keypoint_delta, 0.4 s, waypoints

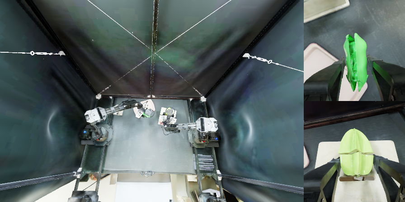R 189 1105 414, 20 53 82, 97 -1 -23, 46. L -26 1105 392, 40 91 -15, -49 7 -87, 33. Camera 1241, 2 90 44, 100 -3 0

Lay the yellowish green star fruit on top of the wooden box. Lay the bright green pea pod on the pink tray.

R500500500507500498493500502 L486557615489502504477510494
